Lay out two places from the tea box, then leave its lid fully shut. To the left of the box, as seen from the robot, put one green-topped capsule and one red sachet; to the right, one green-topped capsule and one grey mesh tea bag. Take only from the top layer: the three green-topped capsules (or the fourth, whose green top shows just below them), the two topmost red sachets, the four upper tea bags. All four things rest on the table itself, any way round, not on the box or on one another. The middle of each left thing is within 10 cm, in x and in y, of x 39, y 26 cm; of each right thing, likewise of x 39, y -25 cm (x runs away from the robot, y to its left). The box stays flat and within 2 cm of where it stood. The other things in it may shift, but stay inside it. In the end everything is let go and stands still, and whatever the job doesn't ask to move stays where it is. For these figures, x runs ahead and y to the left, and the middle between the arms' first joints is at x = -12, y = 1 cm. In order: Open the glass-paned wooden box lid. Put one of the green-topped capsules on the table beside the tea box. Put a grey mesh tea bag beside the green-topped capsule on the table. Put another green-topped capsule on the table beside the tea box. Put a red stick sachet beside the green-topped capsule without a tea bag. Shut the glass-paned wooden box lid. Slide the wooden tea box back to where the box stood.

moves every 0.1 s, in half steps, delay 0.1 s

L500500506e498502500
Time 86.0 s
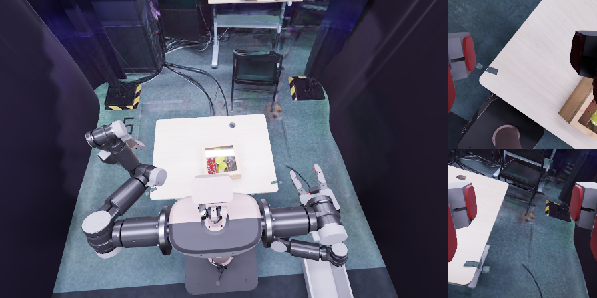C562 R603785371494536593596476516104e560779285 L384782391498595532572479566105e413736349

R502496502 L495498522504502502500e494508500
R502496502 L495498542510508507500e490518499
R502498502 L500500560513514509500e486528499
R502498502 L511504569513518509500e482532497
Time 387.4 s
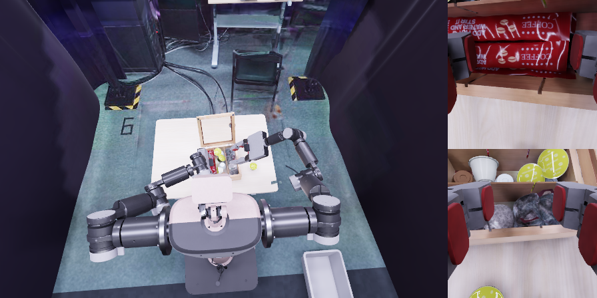C562 R516836418437577509498486599070e604759355 L478856408510595529511528405106e423759338

hold
hold
hold
hold
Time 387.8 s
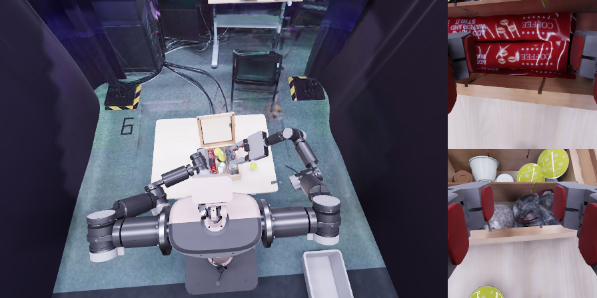C562 R516836418437577509498486599070e604759355 L478856408510595529511528405106e423759338

hold
hold
hold
hold
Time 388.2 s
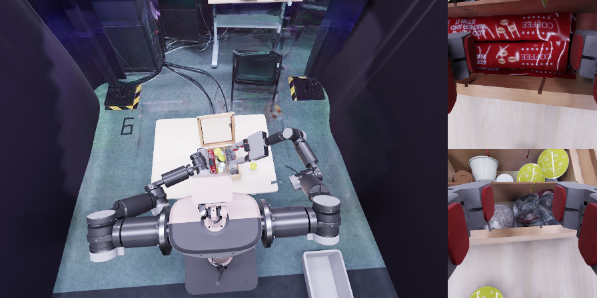C562 R516836418437577509498486599069e604759355 L478856408510595529511528405106e423759338

hold
hold
hold
hold
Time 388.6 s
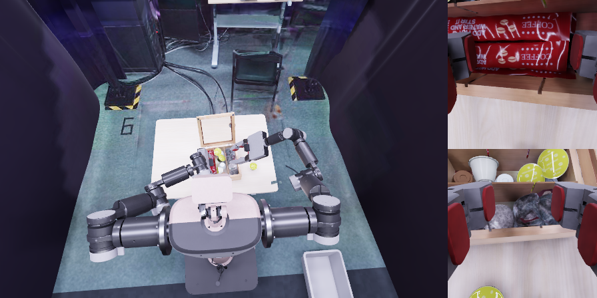C562 R516836418437577509498486599068e604759355 L478856408510595529511528405106e423759338

hold
hold
hold
hold
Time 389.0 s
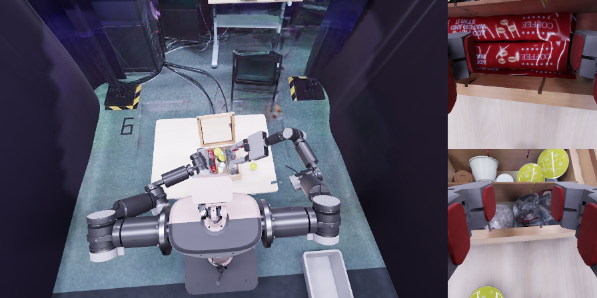C562 R516836418437577509498486599071e604759355 L478856408510595529511528405106e423759338

hold
hold
hold
hold
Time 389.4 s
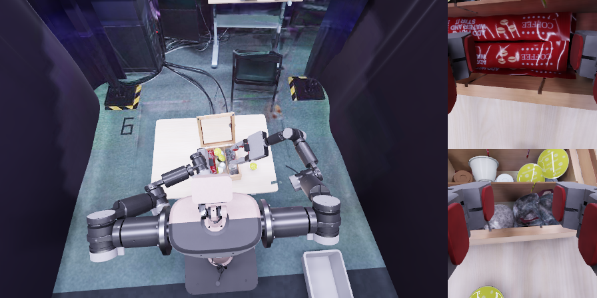C562 R516836418437577509498486599070e604759355 L478856408510595529511528405106e423759338

hold
hold
hold
hold
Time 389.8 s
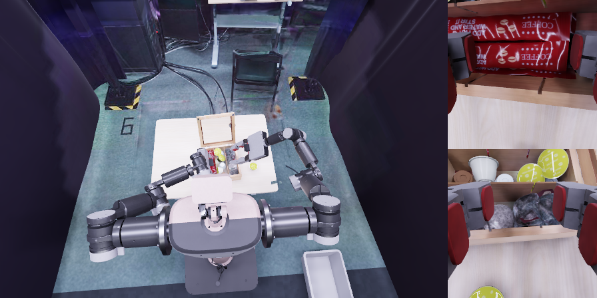C562 R516836418437577509498486599070e604759355 L478856408510595529511528405106e423759338

hold
hold
hold
hold
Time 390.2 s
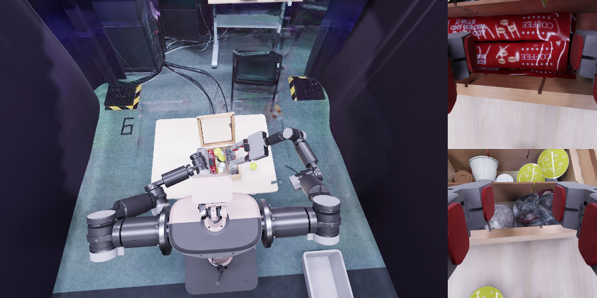C562 R516836418437577509498486599067e604759355 L478856408510595529511528405106e423759338

hold
hold
hold
hold
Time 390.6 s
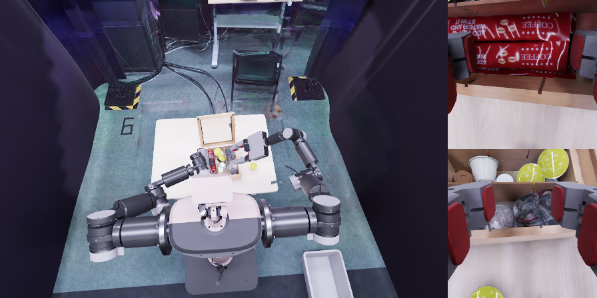C562 R516836418437577509498486599068e604759355 L478856408510595529511528405106e423759338

hold
hold
hold
hold
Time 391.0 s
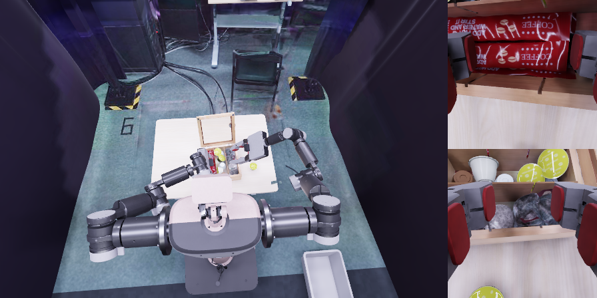C562 R516836418437577509498486599069e604759355 L478856408510595529511528405106e423759338

hold
hold
hold
hold
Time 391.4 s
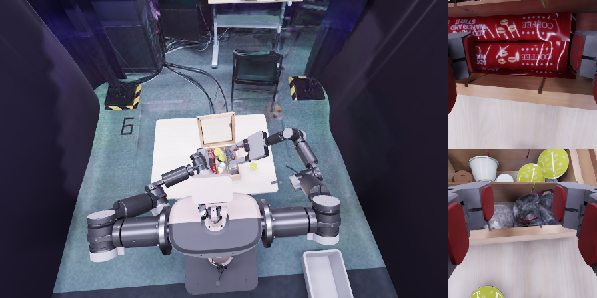C562 R516836418437577509498486599070e604759355 L478856408510595529511528405106e423759338

hold
hold
hold
hold
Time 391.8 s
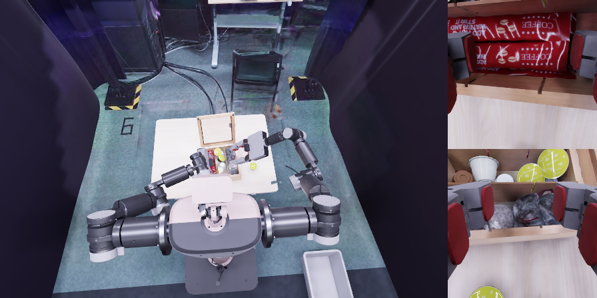C562 R516836418437577509498486599070e604759355 L478856408510595529511528405106e423759338

hold
hold
hold
hold
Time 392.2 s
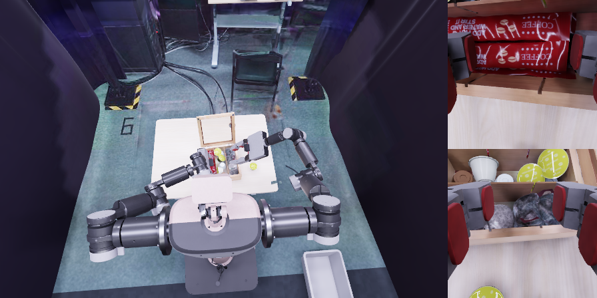C562 R516836418437577509498486599069e604759355 L478856408510595529511528405106e423759338

hold
hold
hold
hold
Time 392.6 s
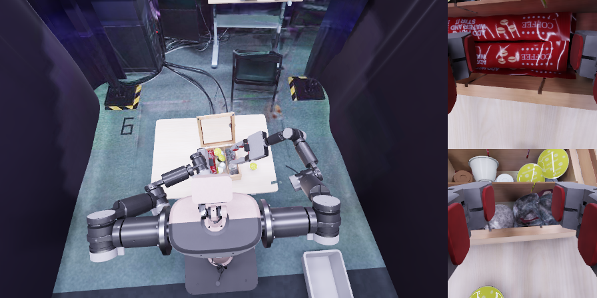C562 R516836418437577509498486599067e604759355 L478856408510595529511528405106e423759338

hold
hold
hold
hold
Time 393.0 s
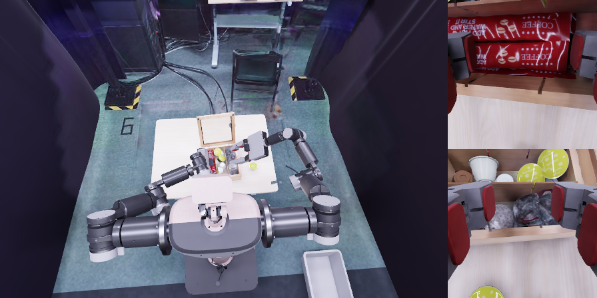C562 R516836418437577509498486599068e604759355 L478856408510595529511528405106e423759338

hold
hold
hold
hold
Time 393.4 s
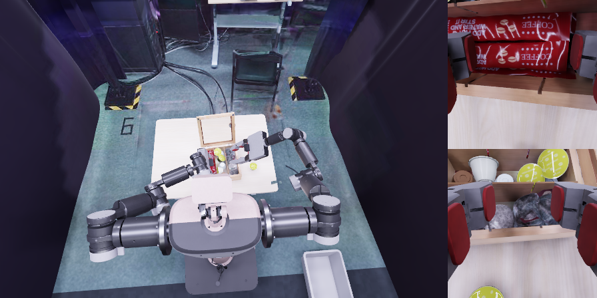C562 R516836418437577509498486599069e604759355 L478856408510595529511528405106e423759338

hold
hold
hold
hold
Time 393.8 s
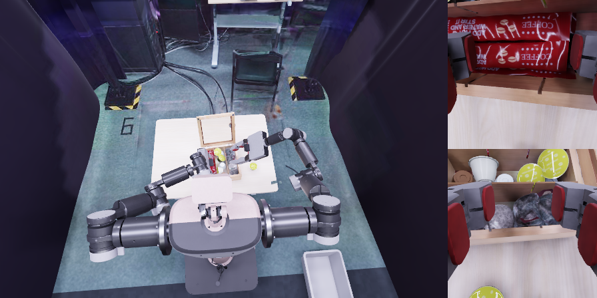C562 R516836418437577509498486599070e604759355 L478856408510595529511528405106e423759338

hold
hold
hold
hold
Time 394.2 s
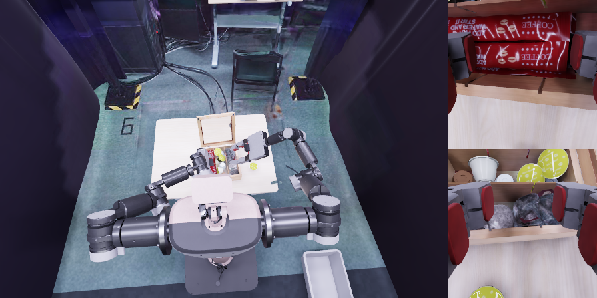C562 R516836418437577509498486599070e604759355 L478856408510595529511528405106e423759338

hold
hold
L502502500502504500500
L506504500504510500500
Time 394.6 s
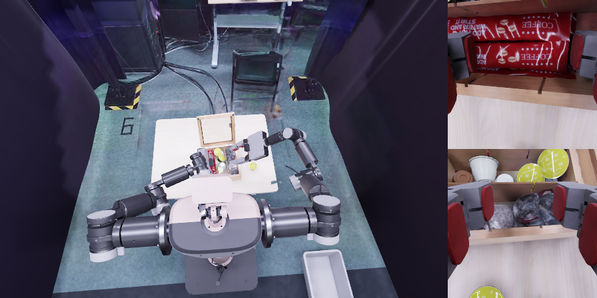C562 R516836418437577509498486599070e604759355 L478857408511595529511528405106e423759338

L506504500504512500500
L506500502504512500500
L504500504504510500500
L504500504504510500500e503512488
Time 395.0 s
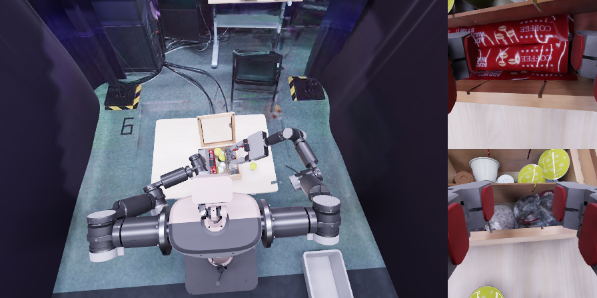C562 R516836418437577509498486599069e604759355 L480856409513594531503531405106e421761337

L500500500500500500500
L500500500500500500500
L498502500504506500500
L494502496
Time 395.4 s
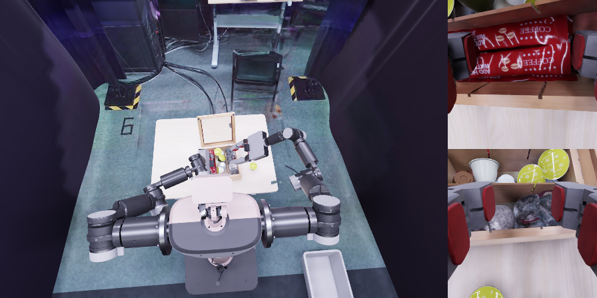C562 R516836418437577509498486599068e604759355 L480856408514594531501531405106e421762337

Le502508494
hold
hold
hold
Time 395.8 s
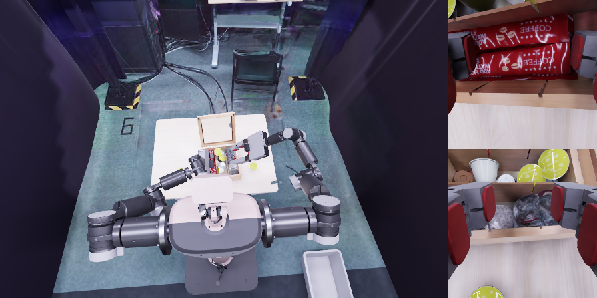C562 R516836418437577509498486599069e604759355 L479856408514594532500533405106e420763336

hold
hold
hold
hold
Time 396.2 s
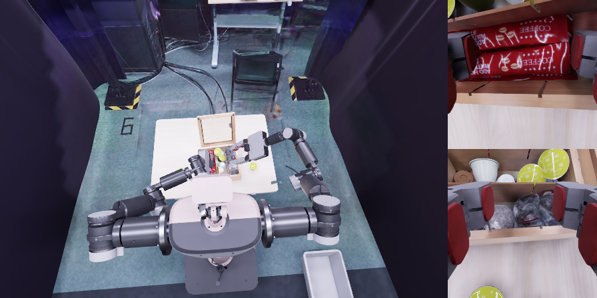C562 R516836418437577509498486599071e604759355 L479856408514594532500533405106e420763336

hold
hold
hold
hold
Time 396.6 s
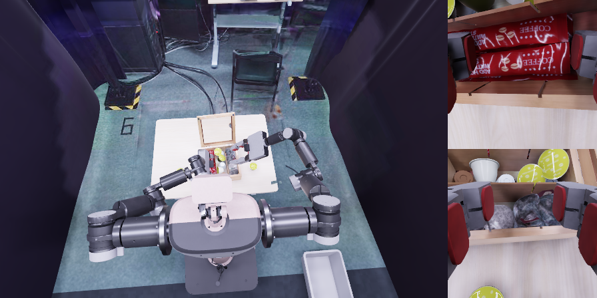C562 R516836418437577509498486599070e604759355 L479856408514594532500533405106e420763336

hold
hold
hold
hold
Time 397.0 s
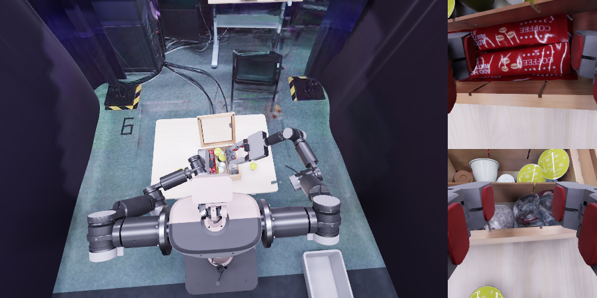C562 R516836418437577509498486599068e604759355 L480856408514594532500533405106e420763336

hold
hold
hold
hold
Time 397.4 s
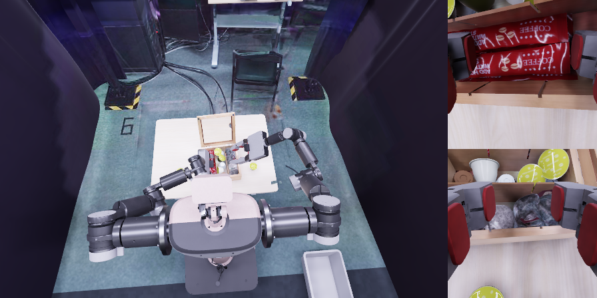C562 R516836418437577509498486599068e604759355 L480856408514594532500533405106e420763336

hold
hold
hold
hold
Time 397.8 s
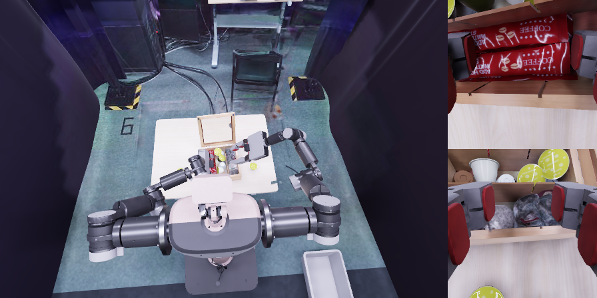C562 R516836418437577509498486599069e604759355 L480856408514594532500533405106e420763336

hold
hold
hold
hold
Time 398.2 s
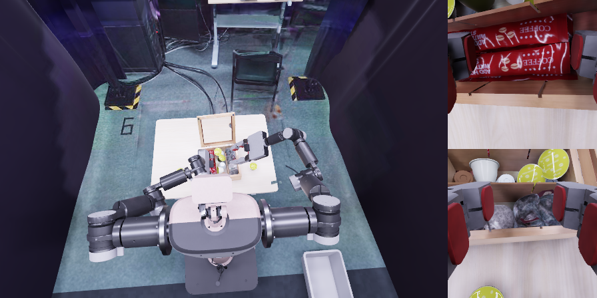C562 R516836418437577509498486599071e604759355 L480856408514594532500533405106e420763336

hold
hold
hold
hold
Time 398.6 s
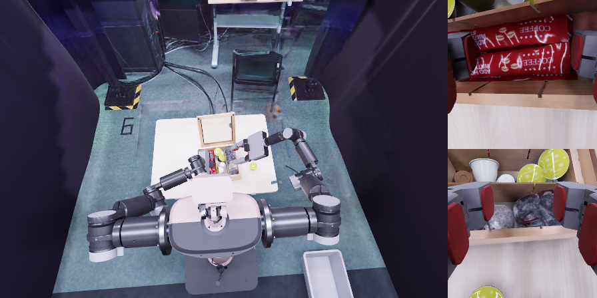C562 R516836418437577509498486599070e604759355 L480856408514594532500533405106e420763336

hold
hold
hold
hold
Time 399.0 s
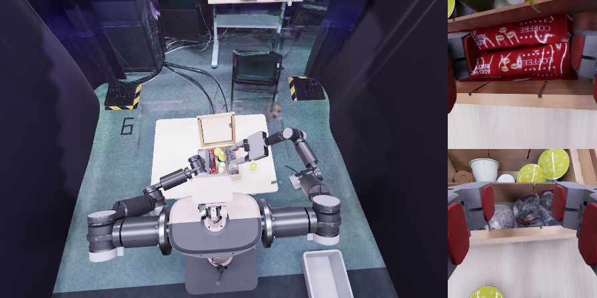C562 R516836418437577509498486599068e604759355 L480856408514594532500533405106e420763336

hold
hold
hold
hold
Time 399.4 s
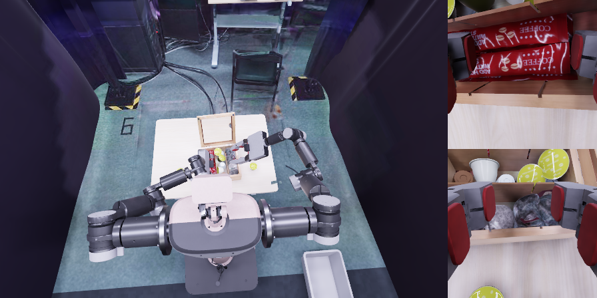C562 R516836418437577509498486599069e604759355 L480856408514594532500533405106e420763336

hold
hold
hold
hold
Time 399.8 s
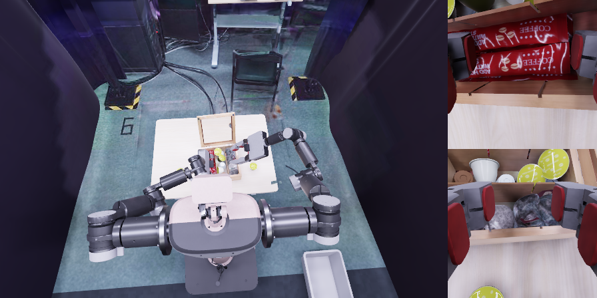C562 R516836418437577509498486599069e604759355 L480856408514594532500533405106e420763336

hold
hold
hold
hold
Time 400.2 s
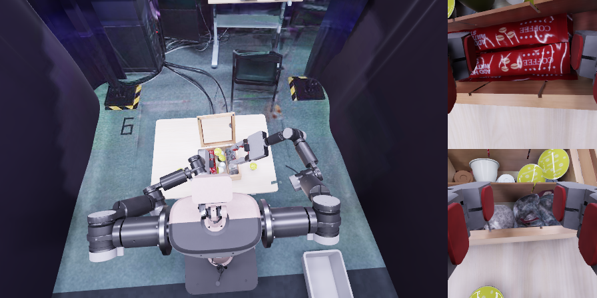C562 R516836418437577509498486599071e604759355 L480856408514594532500533405106e420763336

hold
hold
hold
hold
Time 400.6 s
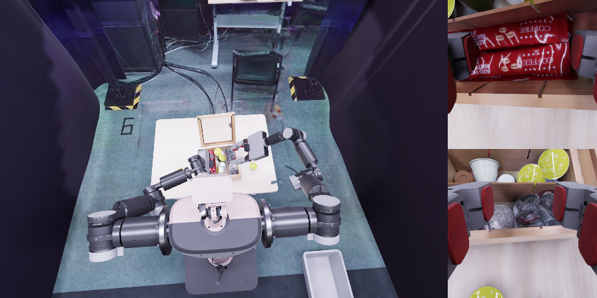C562 R516836418437577509498486599070e604759355 L480856408514594532500533405106e420763336

hold
hold
hold
hold
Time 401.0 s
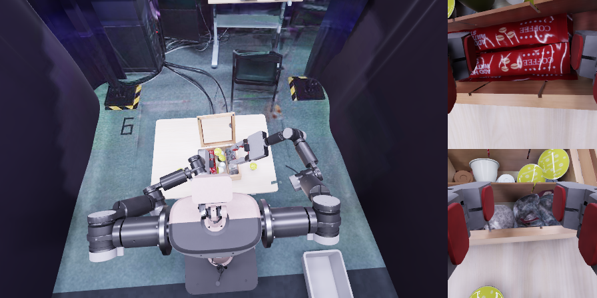C562 R516836418437577509498486599069e604759355 L480856408514594532500533405106e420764336

hold
hold
hold
hold
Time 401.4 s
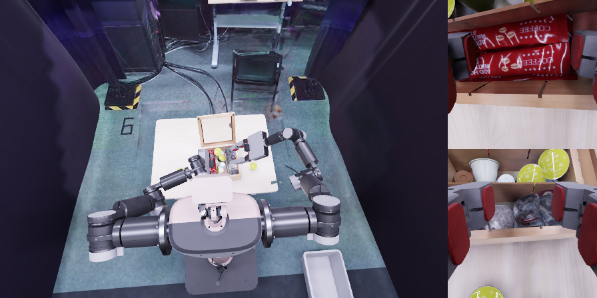C562 R516836418437577509498486599067e604759355 L480856408514594532500533405106e420764336

hold
hold
hold
hold
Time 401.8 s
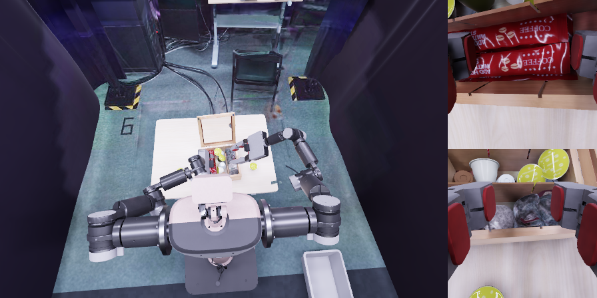C562 R516836418437577509498486599069e604759355 L480856408514594532500533405106e420764336

hold
hold
hold
hold
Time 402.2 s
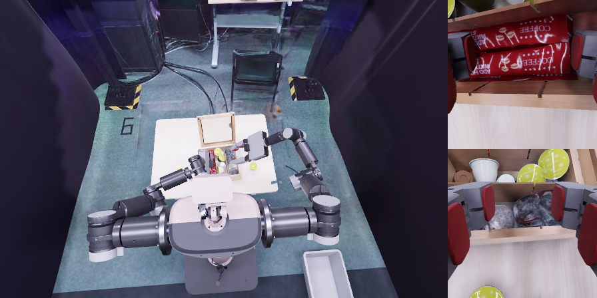C562 R516836418437577509498486599070e604759355 L480856408514594532500533405106e420764336

hold
hold
hold
hold
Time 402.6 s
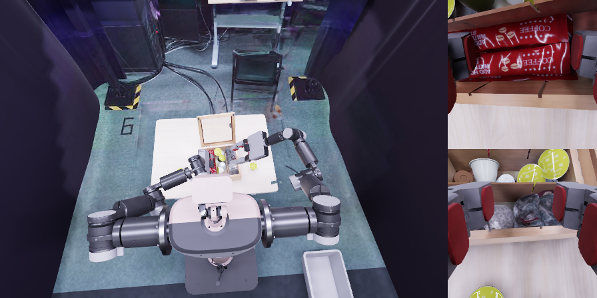C562 R516836418437577509498486599070e604759355 L480856408514594532500533405106e420764336

hold
hold
hold
hold
